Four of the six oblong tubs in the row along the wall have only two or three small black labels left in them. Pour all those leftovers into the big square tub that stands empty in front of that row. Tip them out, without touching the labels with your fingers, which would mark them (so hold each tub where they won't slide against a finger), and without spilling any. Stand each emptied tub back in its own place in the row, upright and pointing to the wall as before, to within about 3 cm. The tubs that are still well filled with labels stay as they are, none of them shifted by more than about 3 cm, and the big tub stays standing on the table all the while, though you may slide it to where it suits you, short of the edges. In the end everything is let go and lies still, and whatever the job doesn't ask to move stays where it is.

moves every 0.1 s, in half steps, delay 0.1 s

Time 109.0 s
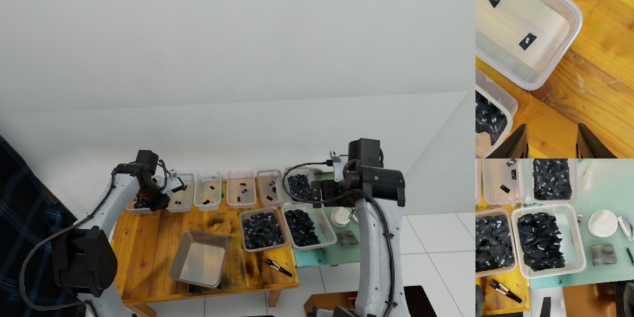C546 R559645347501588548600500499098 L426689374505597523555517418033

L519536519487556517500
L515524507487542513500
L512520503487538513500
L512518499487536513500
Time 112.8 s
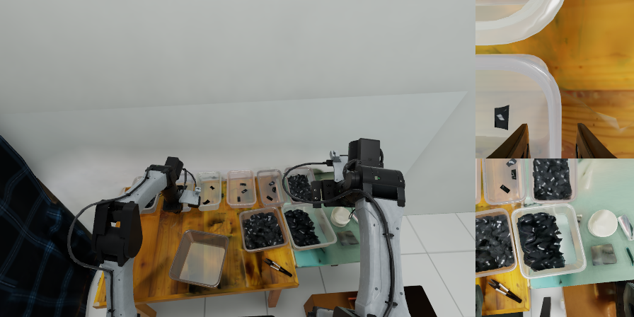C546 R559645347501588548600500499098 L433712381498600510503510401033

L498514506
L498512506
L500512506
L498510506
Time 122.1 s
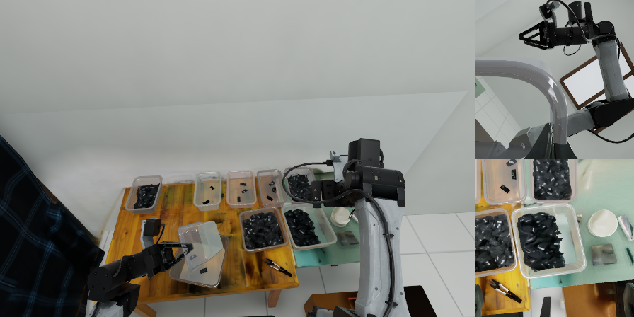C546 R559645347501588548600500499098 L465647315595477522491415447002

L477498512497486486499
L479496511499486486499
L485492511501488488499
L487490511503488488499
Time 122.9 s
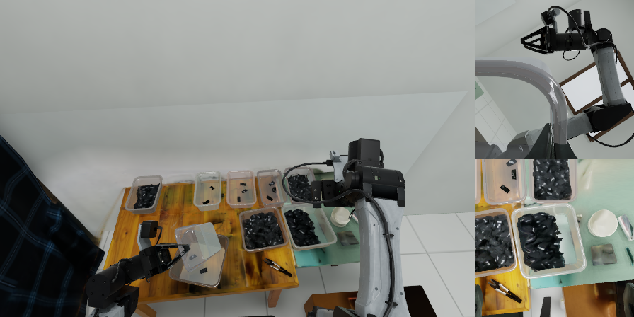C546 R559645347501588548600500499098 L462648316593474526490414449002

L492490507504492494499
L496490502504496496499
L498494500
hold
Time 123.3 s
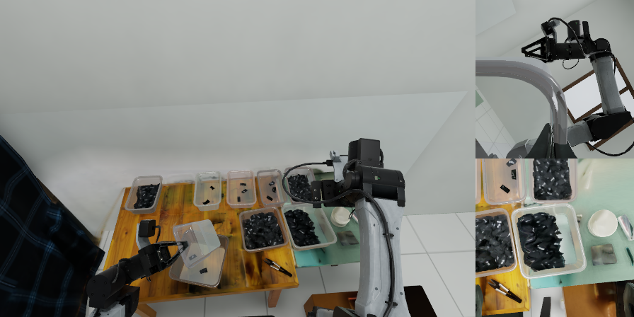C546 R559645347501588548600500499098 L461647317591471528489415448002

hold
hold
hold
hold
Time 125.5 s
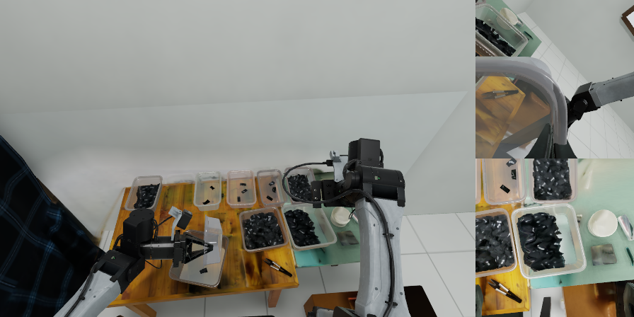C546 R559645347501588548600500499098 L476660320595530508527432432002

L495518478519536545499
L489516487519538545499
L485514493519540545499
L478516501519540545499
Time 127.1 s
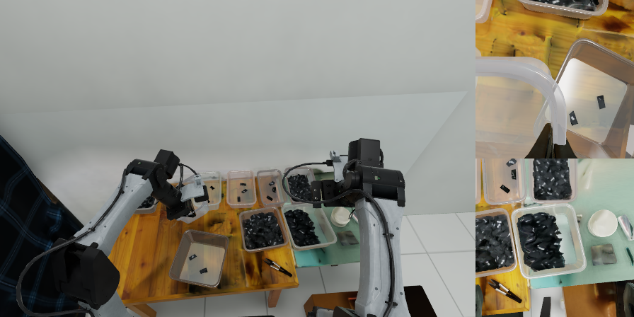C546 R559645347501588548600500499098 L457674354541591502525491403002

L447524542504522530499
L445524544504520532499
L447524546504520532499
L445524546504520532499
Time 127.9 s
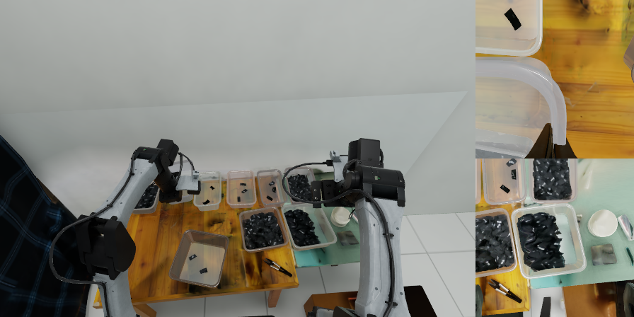C546 R559645347501588548600500499098 L439684375507599511510510401002

L467530570515514519499
L480538567515510509499
L492548563514506503499
L500566534506504500499
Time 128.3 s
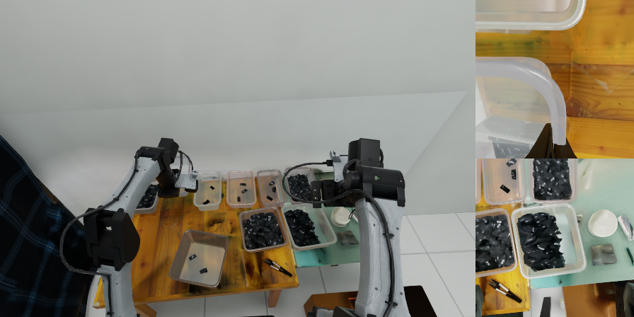C546 R559645347501588548600500499098 L434689385499598519506519402002

L502586506496504500499
L506570496494504498499
L505560492492506499499
L507554489492506497499
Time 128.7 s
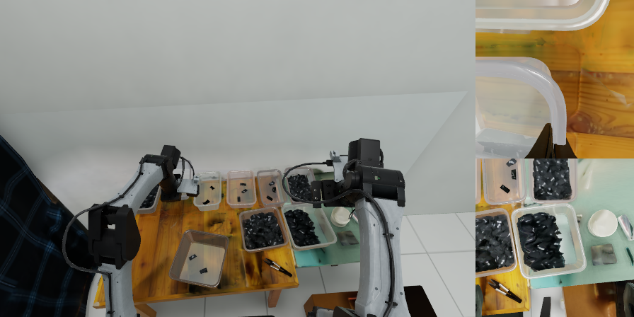C546 R559645347501588548600500499098 L433699386498598519506519402002

L505560482488504497499
L505552480488504497499
L505546484488504499499
L505542484490504499499
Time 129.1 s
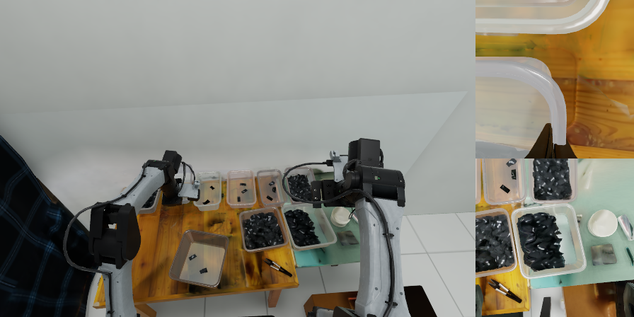C546 R559645347501588548600500499098 L433704385498599517505517402002

L505542482488504499499
L507542480486504499499
L507538482488504497499
L507536480488504497499
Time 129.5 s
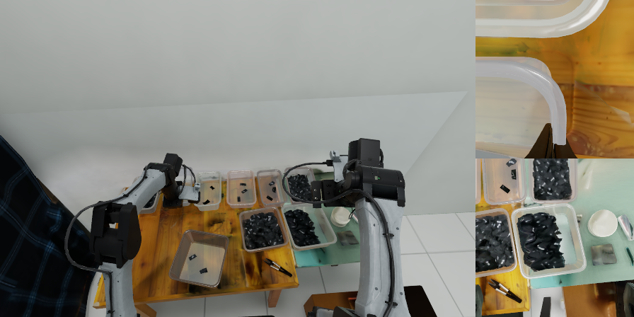C546 R559645347501588548600500499098 L433708384498599516505516401002

L507538478486504497499
L507534480486504497499
L505530482488504499499
L505526480488504499499
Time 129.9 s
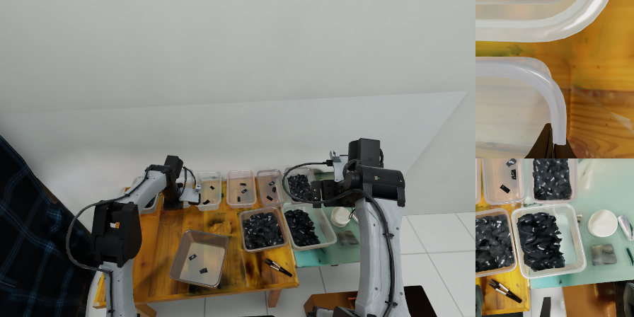C546 R559645347501588548600500499098 L433711384498599515505515401002

L505522480488504499499
L507520482488504497499
L507518482490504497499
L507518482490504497499
L505516484490504499499
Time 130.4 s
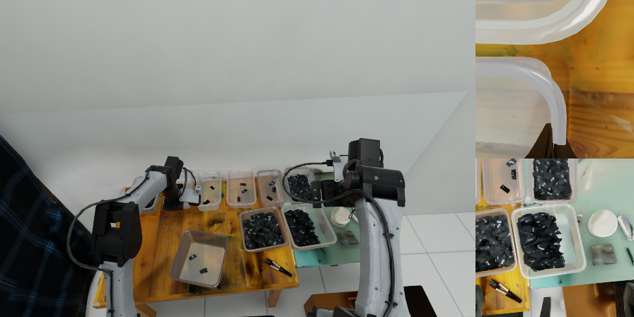C546 R559645347501588548600500499098 L433712383498599514505514401002

L505512488492504499499
L505506490494502496499
L505500492
L505498492
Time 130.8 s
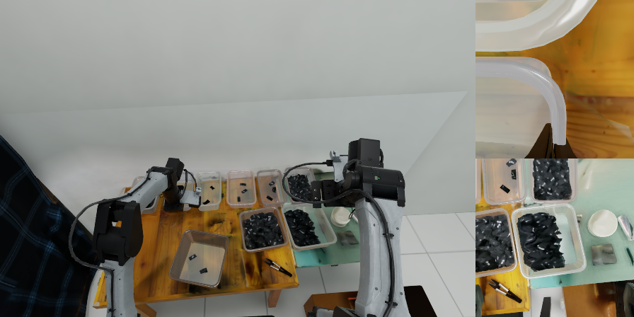C546 R559645347501588548600500499098 L432713383497599512504512401002

L505498492
L505498492496500498532
L505498492496500498532
L503486490496500498521
L501472490496500500500
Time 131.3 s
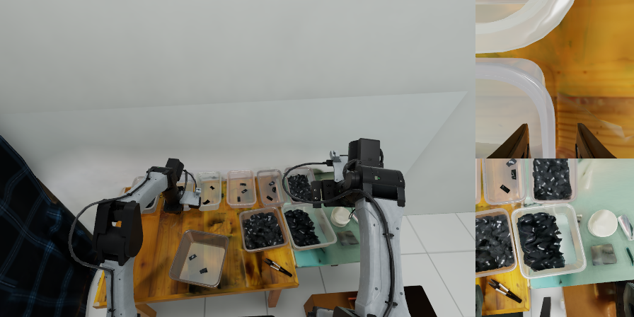C546 R559645347501588548600500499098 L433714381499600509504509401032

L499454486494500502500
L497436482492500503500
L501420482494498500500
L503410480494494500500
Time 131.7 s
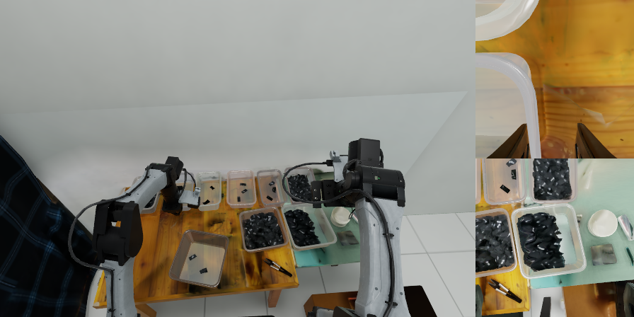C546 R559645347501588548600500499098 L433708378498600503504504400032

L516406493500492498500
L526406506508490497500
L545420515512490495500
L563438514512492495500
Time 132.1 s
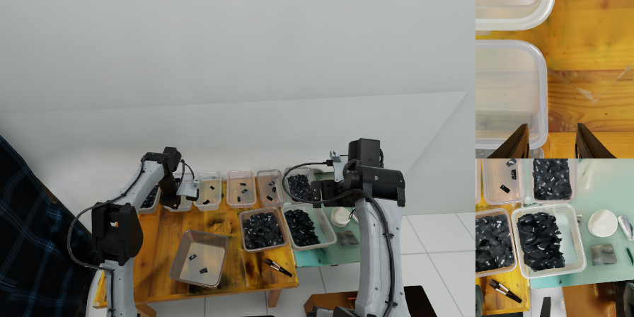C546 R559645347501588548600500499098 L434698379499600504506504400032

L579458511512494493500
L583476513510496493500
L557492508506494496500
L553498511506496498500
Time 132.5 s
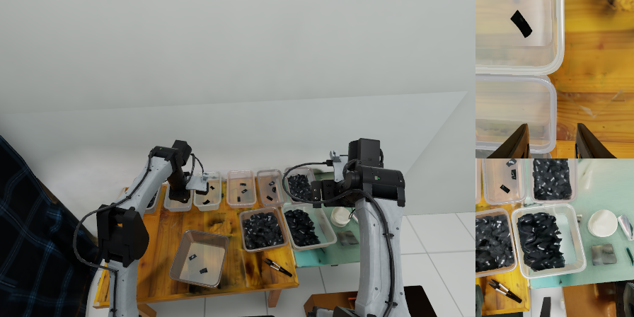C546 R559645347501588548600500499098 L445691380503600509505509401032

L547502511506496498500
L551500513506498498500
L543498513506498498500
L537498512506496498500
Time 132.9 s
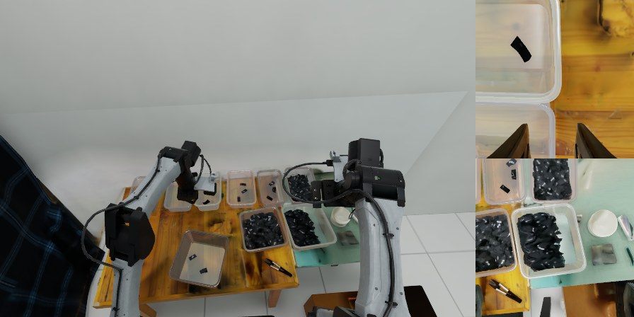C546 R559645347501588548600500499098 L452692380504600509504509400032

L529500510506496498500
L529500508506496498500
L531502510506498498500
L531504510506498498500
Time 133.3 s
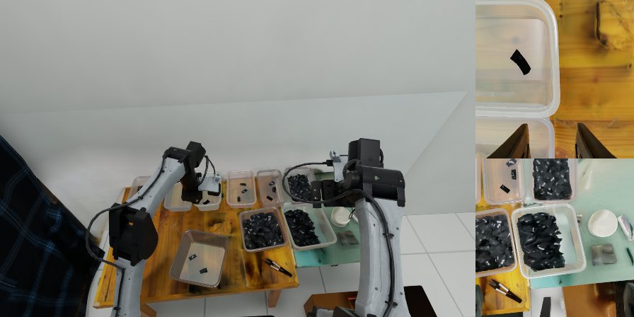C546 R559645347501588548600500499098 L455693380504600508504508400032

L531504512506498498500
L531502514508496497500
L529500516508496497500
L523496516510496497500
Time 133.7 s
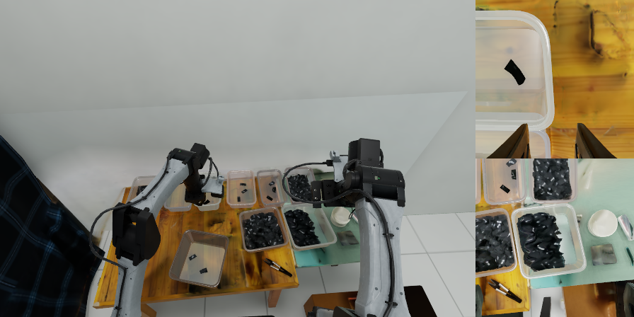C546 R559645347501588548600500499098 L458695379504600507503507400032

L517494519510496497500
L515494519510496497500
L513494519510496497500
L513492519510496497500
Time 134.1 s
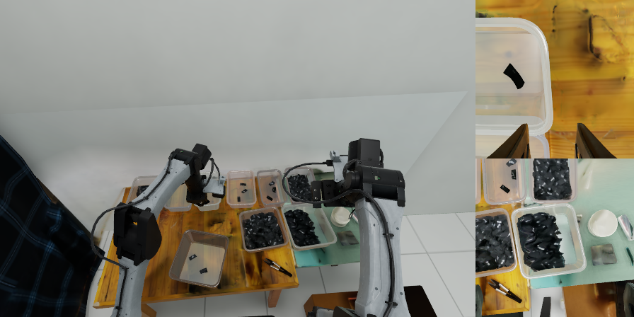C546 R559645347501588548600500499098 L459695379504600507504507400032

L513494517510498497500
L511494515508498497500
L507496512
L501498508
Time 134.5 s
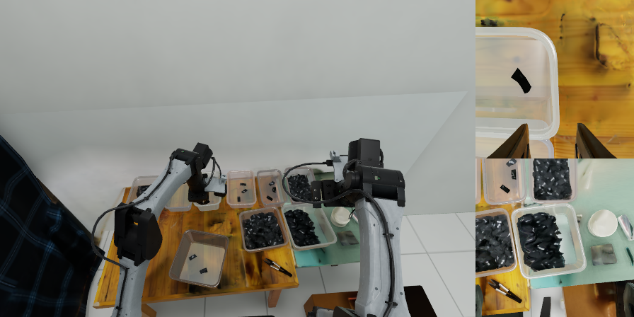C546 R559645347501588548600500499098 L461694381506599510505510401032

L498500504
hold
L496502498
L496502498
L496502498
L496502498
L498502498
L498502498
L498502498
L498502498
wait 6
L506516506502502500500
L515532513506502500500
L515550515506502500500
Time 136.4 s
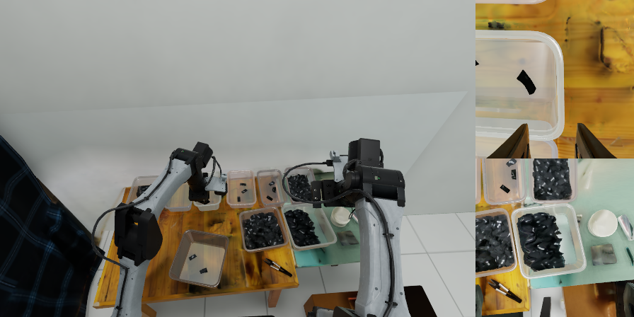C546 R559645347501588548600500499098 L461694381506599511505511401032

L515556515
L513550515
L511530515506502498500
L509522511
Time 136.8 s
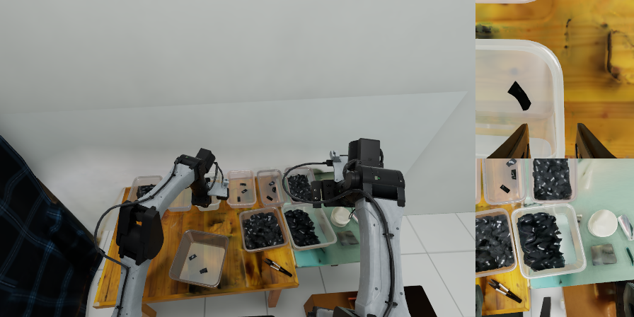C546 R559645347501588548600500499098 L462703382506599510505510401032

L507520508504502500500
L506524502
L504522500500502500500
L504522498
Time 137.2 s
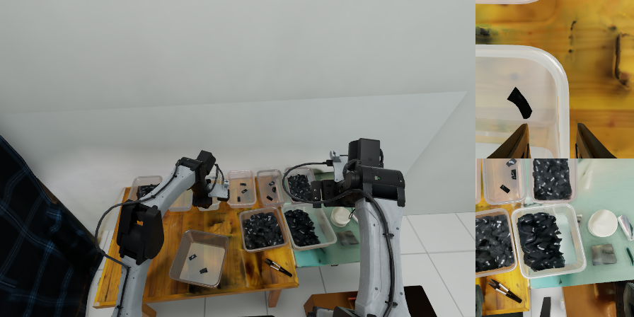C546 R559645347501588548600500499098 L462706382506599511505511401032

L504522500500502502500
L504524498
L506518500
L504514498
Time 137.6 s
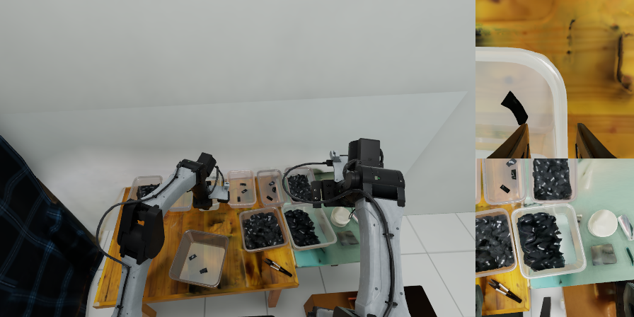C546 R559645347501588548600500499098 L462709382506599511505511401032

L506508502
L504506500
L504504500
L504504500
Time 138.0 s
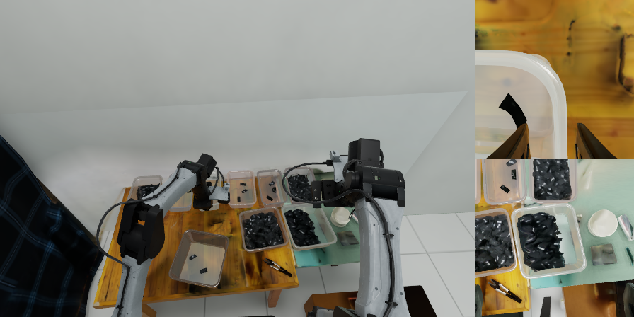C546 R559645347501588548600500499098 L462709382506599511504511401032

L504504500
hold
hold
hold
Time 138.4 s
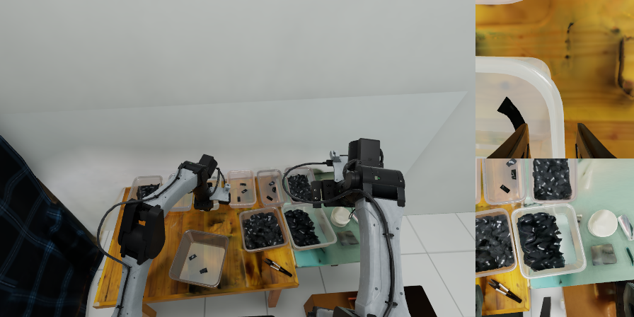C546 R559645347501588548600500499098 L463710382505599511504511401032

hold
L500498500498500500467
L500500498498500500467
L500498500498500500488
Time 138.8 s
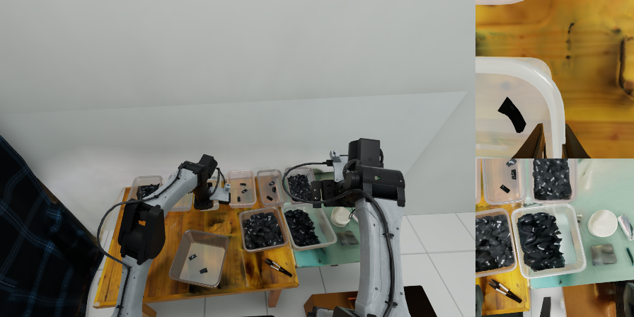C546 R559645347501588548600500499098 L463710382505599511504511401002

hold
hold
hold
L498488496
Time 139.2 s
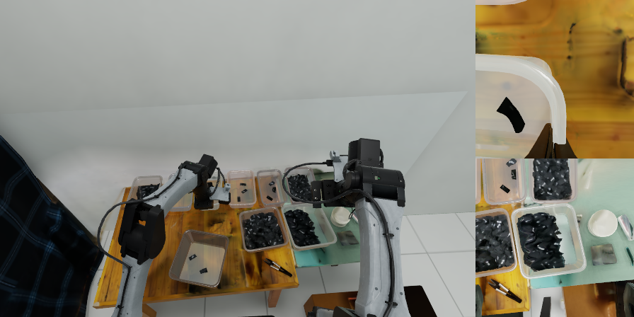C546 R559645347501588548600500499098 L463710383505599511504511401002

L495478490494500500499
L493464480490500503499
L488450473488500503499
L493436478492500503499
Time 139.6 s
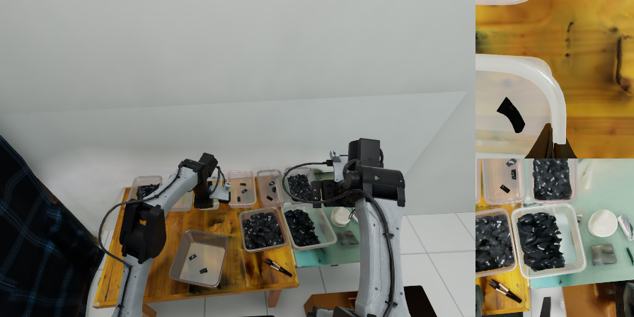C546 R559645347501588548600500499098 L462707382504599509504509401002

L495428488496500500499
L500420502504500498499
L503424508506500496499
L500452498
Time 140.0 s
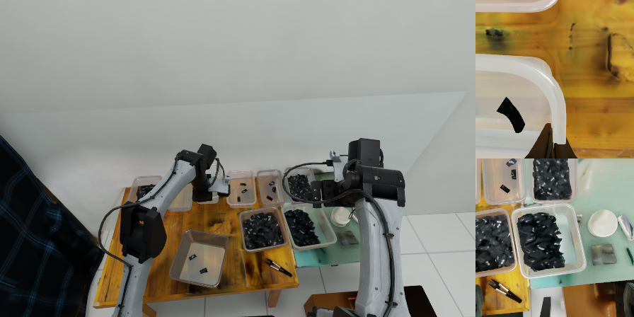C546 R559645347501588548600500499098 L463695384506599512504512401002

L497476492
L495494486494500500499
L495498488
L497494492
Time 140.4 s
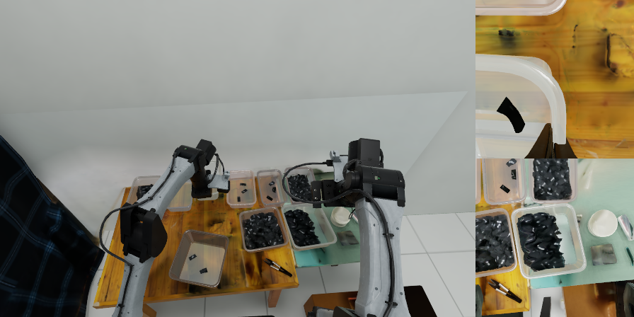C546 R559645347501588548600500499098 L463693383505599512504511401002

L498492496
L498492496
L500492498
L500492498
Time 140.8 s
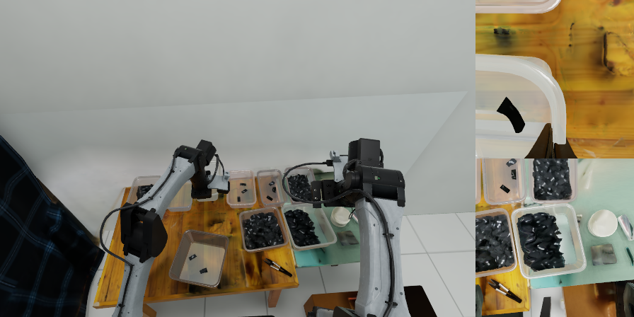C546 R559645347501588548600500499098 L463693383505599511504510401002

L502492500
L502492500
L502492500
L502492500
L502492500
L502492500
L500492500
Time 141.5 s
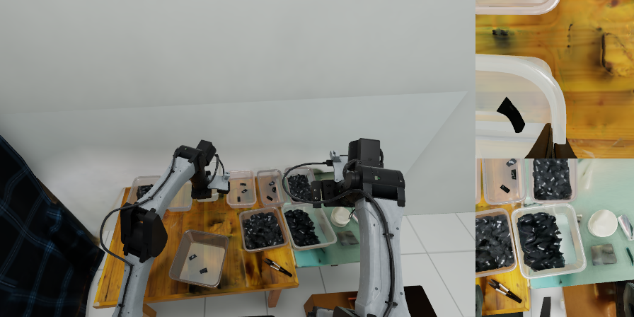C546 R559645347501588548600500499098 L463693382506599510504510401002

L500492500
L500492500
L500492500
L500494500
L500494500
L500494500
L500494500
L500494500
L500494500
L500496502
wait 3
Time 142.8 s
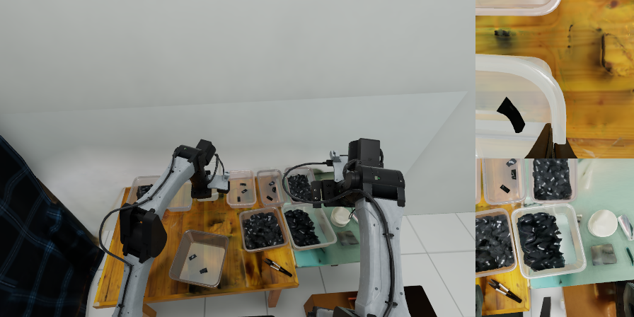C546 R559645347501588548600500499098 L463692383506599511504511401002

L513488485495496492499
L524474470493492482499
L539460455488486469499
L550452443483482459499
L556456434479478453499
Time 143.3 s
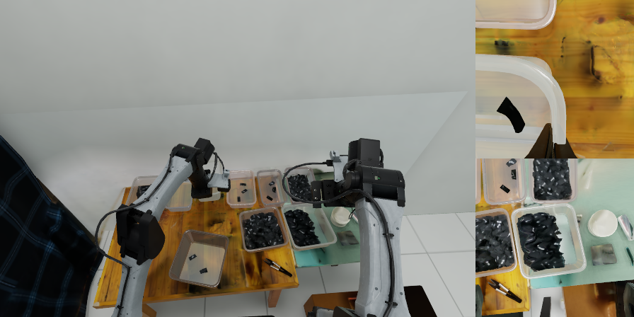C546 R559645347501588548600500499098 L466686379517598509508508401002

L560462432475476452499
L558466432475476452499
L558462436477478451499
L558458438479478451499
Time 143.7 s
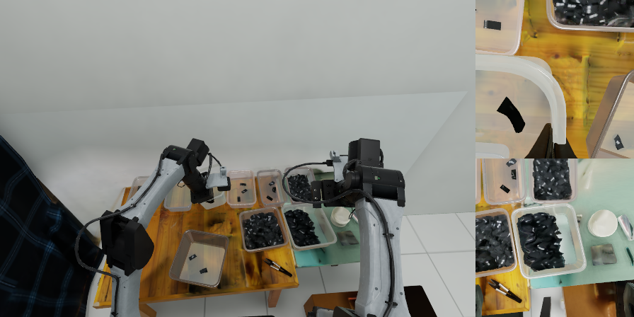C546 R559645347501588548600500499098 L472679366536593500519493402002

L560452440483478451499
L560450440483480451499
L560450440481480451499
L558448444481480449499
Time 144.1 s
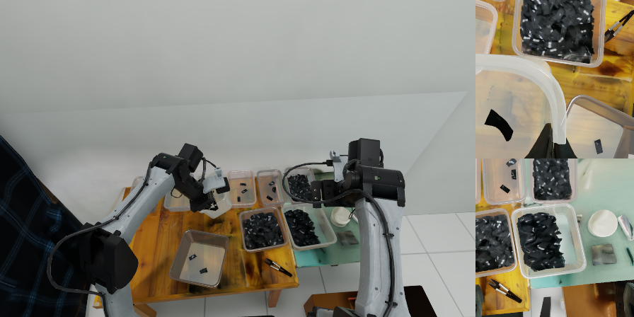C546 R559645347501588548600500499098 L477671355555584498526481405002

L556448444480480447499
L554444444480480445499
L553438446480482443499
L549434449480482441499
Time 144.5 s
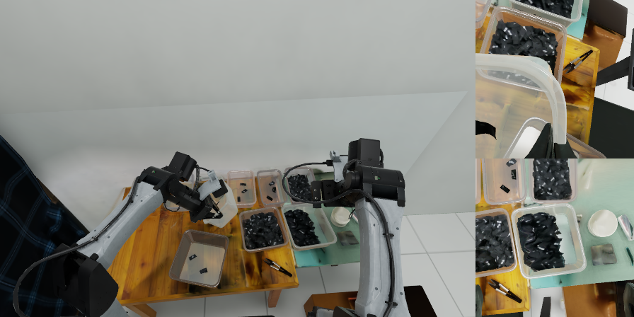C546 R559645347501588548600500499098 L482663344572569498530466411002

L543434449480484441499
L535434452480484441499
L529432456480486439499
L519432459480486439499
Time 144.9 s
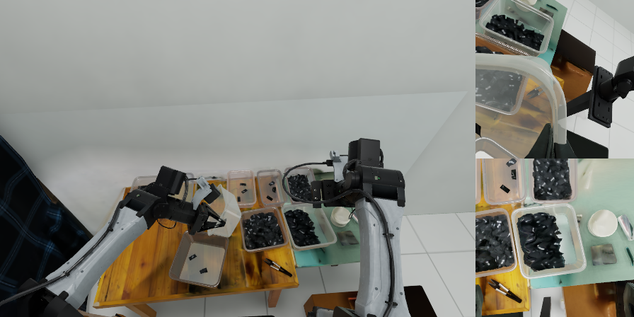C546 R559645347501588548600500499098 L484656334585552500529452417002

L513432461482488441499
L504436466484488443499
L496440468486490445499
L486446473488490447499
